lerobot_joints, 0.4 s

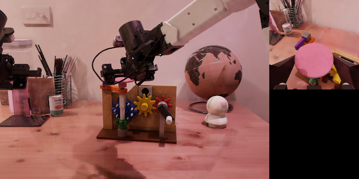R joints 46 104 74 -1 22 10, 408 31 200, 81 32 -50, 38 -93 1, 80. L joints -14 33 35 -36 -12 -8, 240 280 215, 82 0 -57, 0 100 0, 30. Camera -338 -16 350, 97 1 -23, 2 -100 0
{"right_j1.pos": 46.2, "right_j2.pos": 103.8, "right_j3.pos": 74.3, "right_j4.pos": -0.8, "right_j5.pos": 22.4, "right_j6.pos": 10.5, "right_grip.pos": 91, "left_j1.pos": -14.4, "left_j2.pos": 32.5, "left_j3.pos": 35.1, "left_j4.pos": -36.3, "left_j5.pos": -12.0, "left_j6.pos": -7.6, "left_grip.pos": 34}

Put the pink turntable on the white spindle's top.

{"right_j1.pos": 46.2, "right_j2.pos": 104.0, "right_j3.pos": 74.0, "right_j4.pos": -0.6, "right_j5.pos": 21.9, "right_j6.pos": 10.5, "right_grip.pos": 50, "left_j1.pos": -14.4, "left_j2.pos": 32.5, "left_j3.pos": 35.1, "left_j4.pos": -36.3, "left_j5.pos": -12.0, "left_j6.pos": -7.6, "left_grip.pos": 34}
